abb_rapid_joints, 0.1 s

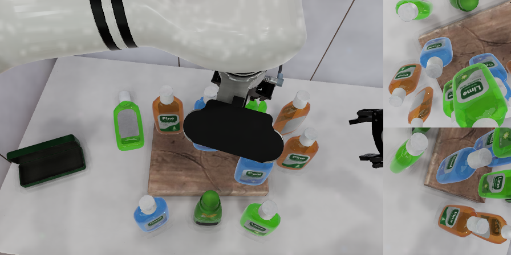R joints 37 71 -85 -121 -108 -106 124, 351 -227 285, 40 16 -90, 85 30 43, 57. L joints -101 -77 133 82 96 84 -67, 402 -16 341, 40 -14 -91, 32 95 0, 30. Camera 102 55 764, 48 2 -88, 4 -100 0
T_ROB_R: MoveAbsJ [36.8,70.9,-84.8,-121.4,-107.6,-106.3,124.3], vmax, fine, tool0;
T_ROB_R: g_MoveTo 56.8;
T_ROB_L: MoveAbsJ [-100.6,-76.6,132.7,82.3,96.3,84.1,-66.6], vmax, fine, tool0;
T_ROB_L: g_MoveTo 30.5;

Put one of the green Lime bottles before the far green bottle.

T_ROB_R: g_MoveTo 55.5;
T_ROB_L: MoveAbsJ [-100.1,-84.5,135.8,75.6,100.6,77.9,-61.4], vmax, fine, tool0;
T_ROB_L: g_MoveTo 0.0;
